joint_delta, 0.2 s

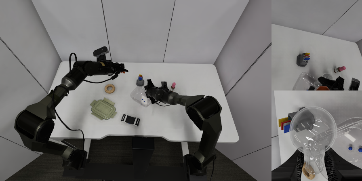R joints 36 108 -56 49 -7 52, 396 -53 95, 64 35 -68, -65 -23 -73, 26. L joints -22 82 -75 -21 39 -12, 371 90 307, 58 -51 -64, -18 -84 51, 20. Camera -162 -14 910, 56 3 -83, 5 -100 0

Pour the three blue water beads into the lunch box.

R476495457553619533487 L500500500500500500487
